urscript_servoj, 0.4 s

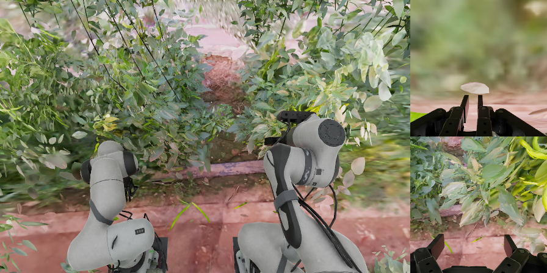R joints -5 -64 -8 -162 -1 125 -8, 344 -318 727, 45 2 -89, -3 -100 -4, 88. L joints 17 91 3 -70 9 119 7, 365 442 15, -68 -2 -73, 3 -100 0, 17. Camera -126 -11 1509, 54 -2 -84, -1 -100 2
servoj([-0.0818, -1.1084, -0.1344, -2.8258, -0.0216, 2.1793, -0.1433]) # right
rq_move(0) # right
servoj([0.2934, 1.5824, 0.0535, -1.2304, 0.1650, 2.0759, 0.1308]) # left
rq_move(207) # left

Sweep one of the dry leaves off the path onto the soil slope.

servoj([0.3025, 1.6040, 0.0391, -1.1821, 0.1603, 2.0766, 0.1463]) # left
